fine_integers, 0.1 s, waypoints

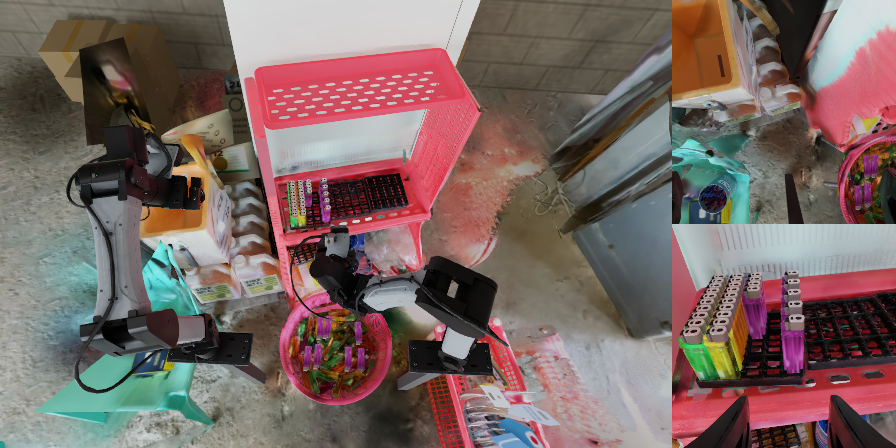R 276 10 112, 94 19 -30, 17 -98 -8, 40. L 272 347 303, 47 -2 -88, -2 -100 1, 98. Camera -161 -19 981, 48 2 -88, 4 -100 0
27608,1047,11235,-23985,-1296,-17528,3963,27166,34682,30323,30307,-229,7580,9806

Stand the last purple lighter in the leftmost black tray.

27480,463,10398,-24254,-1170,-17297,3986,27185,34673,30345,30303,-252,7600,9820
